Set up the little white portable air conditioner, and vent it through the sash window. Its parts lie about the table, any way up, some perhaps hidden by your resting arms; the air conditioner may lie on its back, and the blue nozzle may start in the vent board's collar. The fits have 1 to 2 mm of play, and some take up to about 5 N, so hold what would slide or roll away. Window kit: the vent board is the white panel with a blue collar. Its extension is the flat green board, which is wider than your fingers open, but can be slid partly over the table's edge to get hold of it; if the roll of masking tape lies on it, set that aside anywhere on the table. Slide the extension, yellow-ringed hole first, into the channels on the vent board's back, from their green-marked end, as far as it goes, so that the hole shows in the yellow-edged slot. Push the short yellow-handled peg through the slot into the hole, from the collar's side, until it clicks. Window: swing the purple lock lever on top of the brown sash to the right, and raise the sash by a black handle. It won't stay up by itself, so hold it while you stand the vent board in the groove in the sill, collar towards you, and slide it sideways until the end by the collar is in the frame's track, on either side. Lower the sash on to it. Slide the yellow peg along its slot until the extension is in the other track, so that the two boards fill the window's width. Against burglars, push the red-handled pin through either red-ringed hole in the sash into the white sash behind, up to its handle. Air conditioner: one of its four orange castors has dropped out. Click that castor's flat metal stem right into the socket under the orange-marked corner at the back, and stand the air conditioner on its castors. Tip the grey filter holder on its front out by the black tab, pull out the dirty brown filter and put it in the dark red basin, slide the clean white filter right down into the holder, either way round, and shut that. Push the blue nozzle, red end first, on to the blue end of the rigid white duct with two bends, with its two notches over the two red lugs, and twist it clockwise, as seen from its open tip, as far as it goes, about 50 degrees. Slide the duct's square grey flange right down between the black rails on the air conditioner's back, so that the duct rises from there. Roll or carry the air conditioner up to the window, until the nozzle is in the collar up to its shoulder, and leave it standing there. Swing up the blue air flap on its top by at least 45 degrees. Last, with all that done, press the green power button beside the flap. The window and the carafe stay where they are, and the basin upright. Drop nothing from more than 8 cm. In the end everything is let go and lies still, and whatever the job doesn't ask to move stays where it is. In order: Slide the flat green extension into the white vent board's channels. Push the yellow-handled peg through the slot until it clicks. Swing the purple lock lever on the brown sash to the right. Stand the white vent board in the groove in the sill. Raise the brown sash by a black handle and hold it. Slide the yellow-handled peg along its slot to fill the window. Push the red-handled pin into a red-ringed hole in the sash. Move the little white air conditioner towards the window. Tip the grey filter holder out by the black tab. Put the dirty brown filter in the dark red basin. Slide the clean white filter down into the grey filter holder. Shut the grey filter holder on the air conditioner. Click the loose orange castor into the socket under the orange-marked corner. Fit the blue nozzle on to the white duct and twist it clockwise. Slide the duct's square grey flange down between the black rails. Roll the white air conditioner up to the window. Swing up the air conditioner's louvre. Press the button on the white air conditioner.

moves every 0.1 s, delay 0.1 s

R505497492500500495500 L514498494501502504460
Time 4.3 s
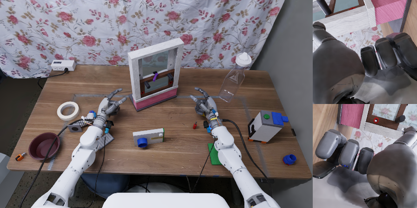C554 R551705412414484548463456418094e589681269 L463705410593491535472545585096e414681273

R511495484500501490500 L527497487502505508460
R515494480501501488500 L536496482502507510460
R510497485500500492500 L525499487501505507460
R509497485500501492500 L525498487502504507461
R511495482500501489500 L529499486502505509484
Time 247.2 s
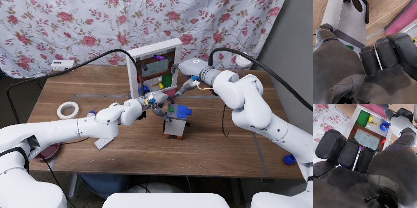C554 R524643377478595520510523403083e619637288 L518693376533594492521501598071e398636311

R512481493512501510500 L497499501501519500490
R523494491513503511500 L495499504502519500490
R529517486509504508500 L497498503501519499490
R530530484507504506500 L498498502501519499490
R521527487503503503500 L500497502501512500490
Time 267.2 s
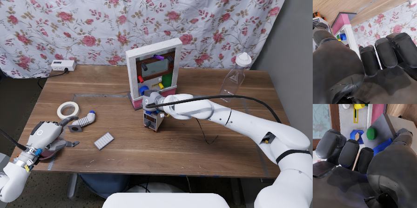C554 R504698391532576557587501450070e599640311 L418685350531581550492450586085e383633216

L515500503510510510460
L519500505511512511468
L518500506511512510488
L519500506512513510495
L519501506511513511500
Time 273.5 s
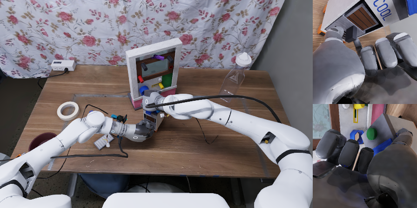C554 R504698391532576557587501450070e599640311 L493721377547534582587501450030e393655290

hold
hold
L500499499500500500470
L500499500500500500470
L500499501500500500494
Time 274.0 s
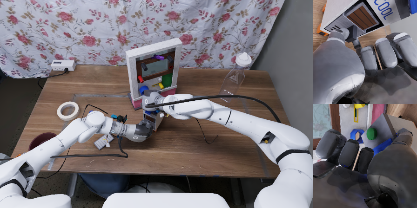C554 R503697391531576557587502450070e599640311 L493721377547534581587501450009e393655290

L500499501500500500494
L500499501500500500494
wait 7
L498501499506499497494
L497502497512500494494
L496504493514500492494
R500502499 L496505493514500491494
L496506493514499491494
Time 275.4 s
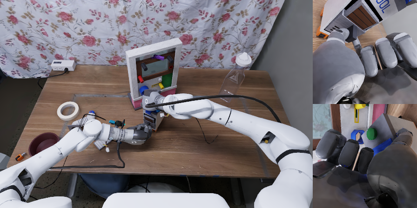C554 R503697392531576557587502450070e599640311 L492722376549517585586502450009e393658286

L496507494514499491494
L496507494514499491494e511516494
L496507495513499491494e515518498
L497507495513500491494
L497508496514500491494
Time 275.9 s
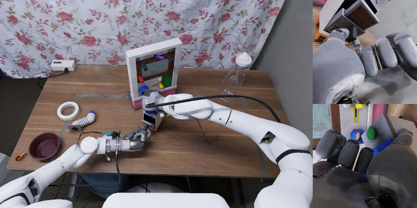C554 R503697391531576557587502450070e599640311 L491724373550487586586502450009e398665282

L498506497508499495494
L499503500
hold
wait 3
L499501500499500500515
L499500500499500500515
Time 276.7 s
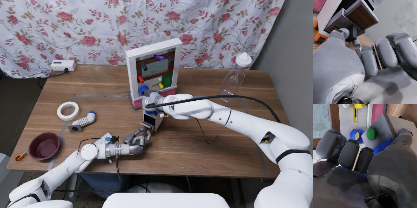C554 R503698391531576557587501450070e599640311 L490725372549476584587502450009e404671282

L498500500500500500510
hold
hold
hold
hold
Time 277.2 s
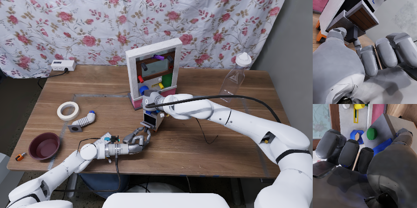C554 R504698392532576557587501450070e599640311 L490725373548476584587502450018e404671282

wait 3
L494504486500500500540
L487507474500500500540
L488509474499500500533
L500500500500500500516
L500500500500500500507
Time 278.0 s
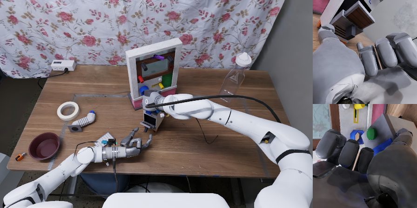C554 R503698392532576557587501450070e599640311 L486725369547474584587502451066e401670280

L505499508
L505499506
L503499502
L502501499
L502501499
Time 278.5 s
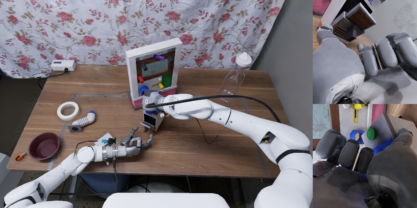C554 R503698392532576557587501450070e599640311 L487724371547474584588502452070e401669280

L502501499
L498490489499501500500
L494480480498501501500
L491474474497501501500
L491473473497501501500
L496484482
L499495492
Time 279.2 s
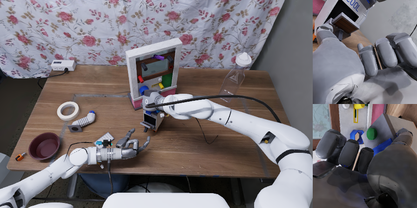C554 R503698392532576557587501450070e599640311 L484715362548478585587501451070e390661274

hold
hold
hold
L503498508
L505496515501500499500
L507494518
